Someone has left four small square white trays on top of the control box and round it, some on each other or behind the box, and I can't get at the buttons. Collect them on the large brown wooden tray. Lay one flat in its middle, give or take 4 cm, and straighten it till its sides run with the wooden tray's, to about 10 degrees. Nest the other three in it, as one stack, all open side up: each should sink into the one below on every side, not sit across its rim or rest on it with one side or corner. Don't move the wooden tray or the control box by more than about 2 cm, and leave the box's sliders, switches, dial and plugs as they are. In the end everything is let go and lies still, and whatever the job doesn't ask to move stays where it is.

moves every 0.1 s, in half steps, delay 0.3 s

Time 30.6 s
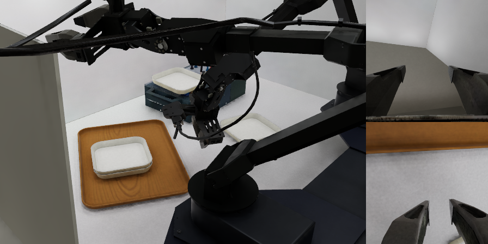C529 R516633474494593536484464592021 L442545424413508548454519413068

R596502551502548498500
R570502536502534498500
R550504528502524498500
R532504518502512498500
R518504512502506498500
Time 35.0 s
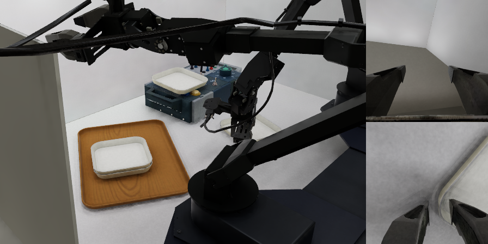C529 R542645490511593536527462589021 L442545424413508548454519413068

hold
hold
hold
hold
hold
hold
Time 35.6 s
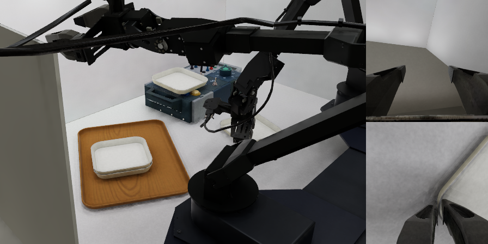C529 R542645490511593535528463589003 L442545424413508548454519413068

hold
R500486500
R500474500
R498448500500494500497
R496428500502486500497
R470416488502470502497
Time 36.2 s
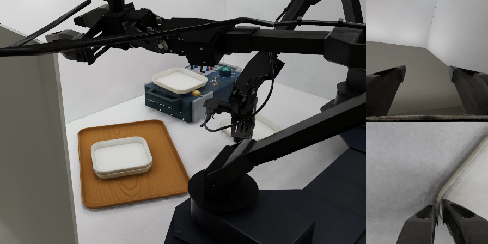C529 R543644490511593535528464589003 L442545424413508548454519413068

R446410476500458502497
R406404457500444504497
R378398445500436506497
R358412435500432506497
R350430431498430506497
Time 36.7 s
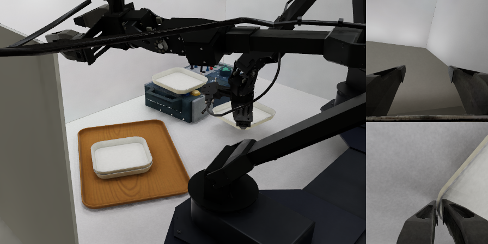C529 R536628489505593537504463593003 L442545424413508548454519413068

R344462427500430504497
R341482425500432504497
R341506423498432506497
R343524423498432506497
R360538427496436506497
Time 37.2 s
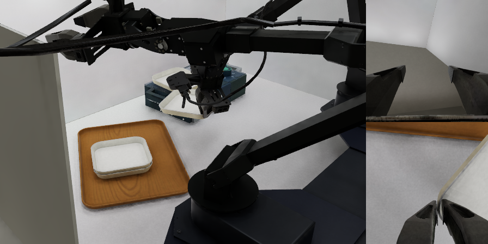C529 R505617476485593533456464582003 L442545424413508548454519413068

R376544435496442506497
R402536449496456506497
R424524459496468508497
R450514474498482506497
R466506482498492506497
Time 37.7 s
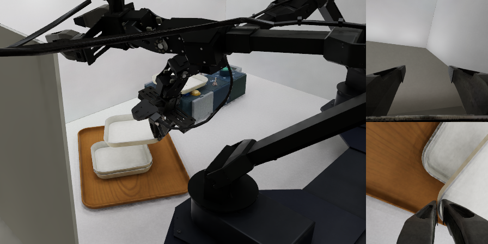C529 R478629463473594521422466552003 L442545424413508548454519413068

R478492490498498506497
R484484490498498506497
R486478490498500506497
R486478490498500506497
R486478490498500506497
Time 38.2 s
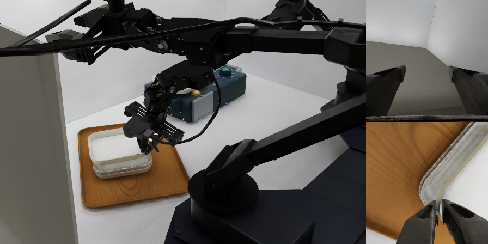C529 R474634461472594519418466546003 L442545424413508548454519413068

R486478490498500506497
R490482492
R494486494
R498492494
R498494496
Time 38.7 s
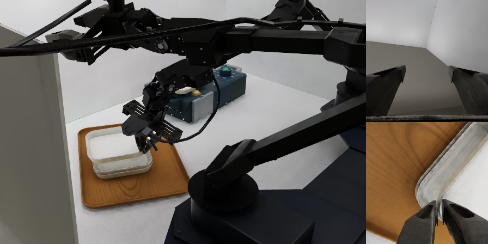C529 R472632461470594518419465546003 L442545424413508548454519413068

R498494496
R498494496
R500496496
R500496496
R500496496
R500496496
R500496496
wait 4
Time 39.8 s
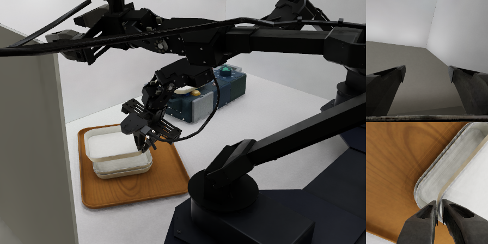C529 R472632460469593518419464546003 L442545424413508548454519413068

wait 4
R506506498
R512512496
R514514498
R518516496500500500497
R518514496
R520516496502502500497
R516512498
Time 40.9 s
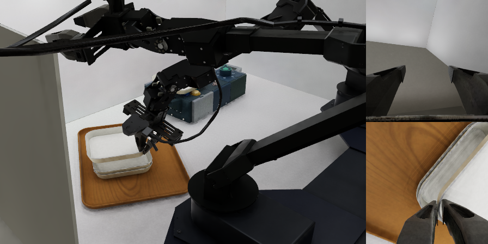C529 R473633460468593518420464547003 L442545424413508548454519413068

R510512500
R508512500
R506514502
R506514502
R508514504
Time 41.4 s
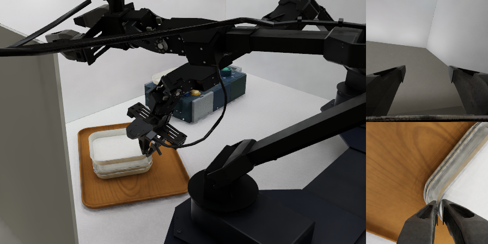C529 R474634459468593519421462548003 L442545424413508548454519413068

R508514502
R508516502
R508514502
R508514502
R506512502
R502508502
R502506500
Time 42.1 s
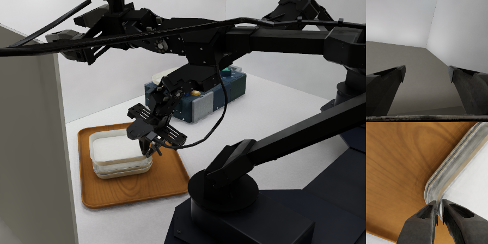C529 R475635459468593519420463548003 L442545424413508548454519413068

R502506500
R502504500
R502504502
R502504500
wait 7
R500508500
R500512500
R500514500
R500512500
R500508500
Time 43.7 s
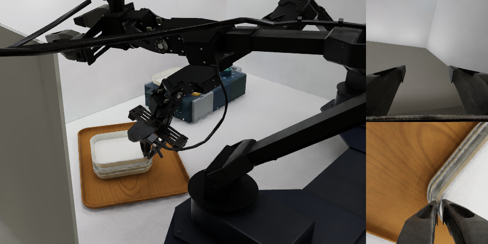C529 R475636459468593519420463548003 L442545424413508548454519413068

R500508500
R500504500
hold
hold
hold
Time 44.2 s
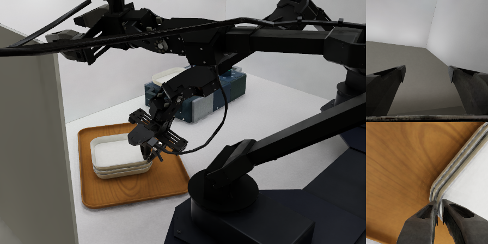C529 R475638459468593519420463548003 L442545424413508548454519413068

R500500500498500500519
R500500500498500500519
R500500502500500500513
hold
hold
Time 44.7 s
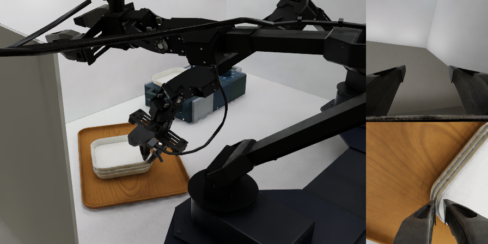C529 R475639459468593519420463548020 L442545424413508548454519413068

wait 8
R502488498
R506478496
R514456496500508500500
R518430490500516502500
R522428514500526506500
R524442542500530506500
R529450586500538506500
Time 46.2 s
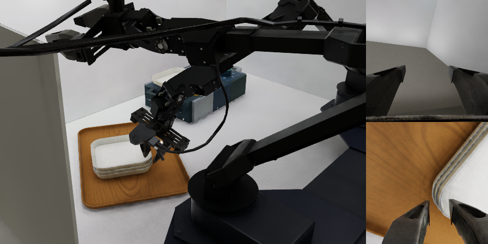C529 R478635460471593521422464551021 L442545424413508548454519413068

R531452622500546506500
R535450648502554506500
R537448654502556506500
R539450650502556506500
R541452646502554506500
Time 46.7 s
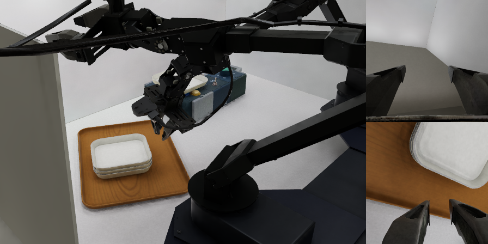C529 R485625477475592529442462572021 L442545424413508548454519413068

R541454644504554504500
R541456640504552504500
R535462618502544504505
R529468600502538504505
R520476568502526504500
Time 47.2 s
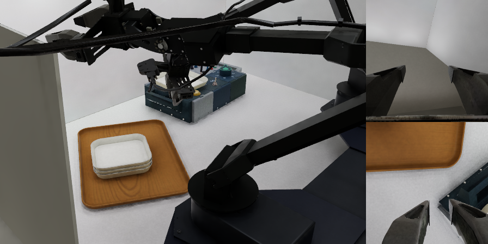C529 R493616509487591539478459588021 L442545424413508548454519413068

R510480544502518504500
R502484520502508504500
R500488508
R496488506
R496490506
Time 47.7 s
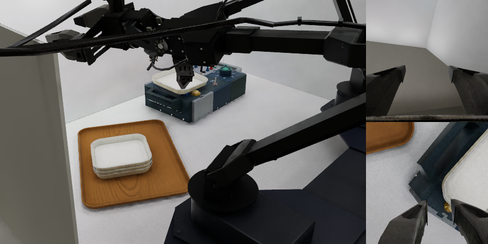C529 R498613523494591541495458591025 L442545424413508548454519413068

R496490506
R496490506
R498492504
R498494502
R498496502
hold
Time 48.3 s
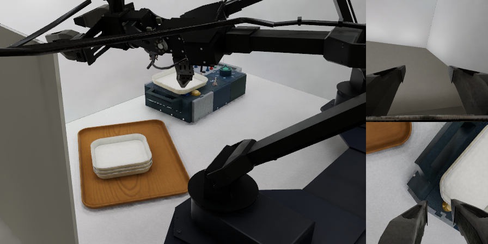C529 R498612524494591542496458591025 L442545424413508548454519413068

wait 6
R500506504498500500500
R498514510496500502500
R498524514496500504500
R500534516496500504500
R504534510
R508538508
R508542504498498494500
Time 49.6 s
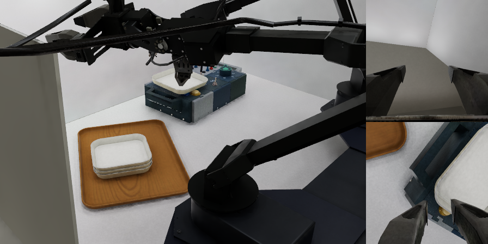C529 R496612526489591541498459591025 L442545424413508548454519413068

R508542504498498494500
R510544504500500492500
R510542504500500492500
R510540500498500492500
R510536502498498494500
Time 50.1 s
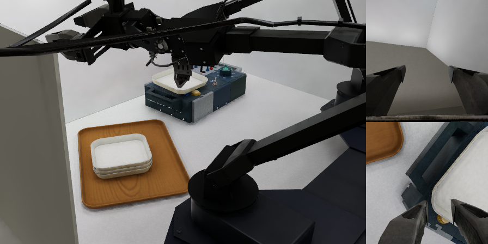C529 R495615528488591540499459591025 L442545424413508548454519413068

R510534502
R510534500500498494500
R510534500500500492500
R512534500498500492500
R512530498498500494500
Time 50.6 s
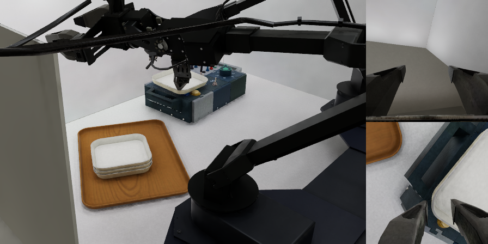C529 R495617529488591540499459591025 L442545424413508548454519413068

R510528498498500494500
R510526496498500494500
R510526496498500494500
R510526496498500494500
R510522498
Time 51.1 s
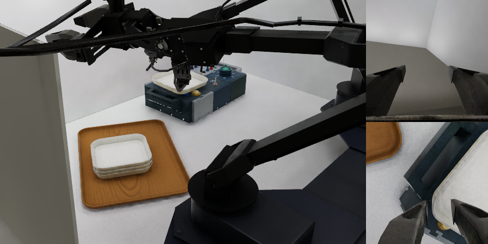C529 R495618530488591540499460591025 L442545424413508548454519413068

R506512498
R504508500
hold
hold
hold
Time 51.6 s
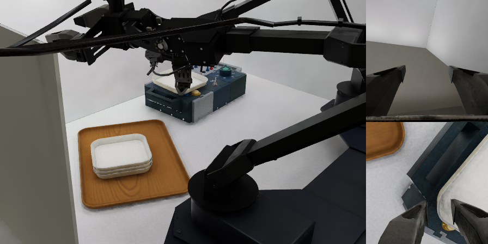C529 R496621529490591539498460592025 L442545424413508548454519413068

hold
R500500500500500500474
R500500500500500500474
R500500500502500498488
hold
hold
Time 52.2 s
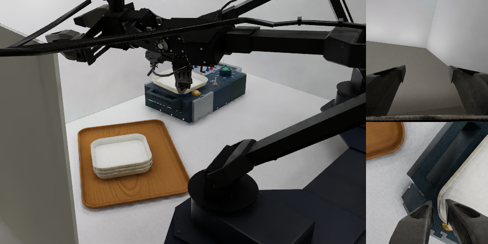C529 R496621529490591539498460592003 L442545424413508548454519413068

hold
R496498498
R496498498
hold
R498498498
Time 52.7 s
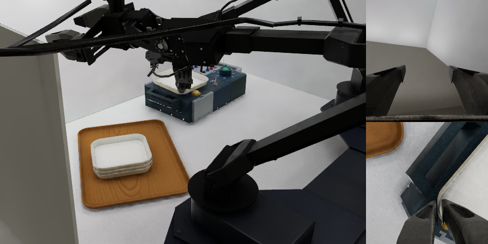C529 R497622530491591540497460591003 L442545424413508548454519413068

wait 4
R500488498
R500476498
R500452498500494500497
R498426498500488502497
R488426480500478504497
R482436464500472504497
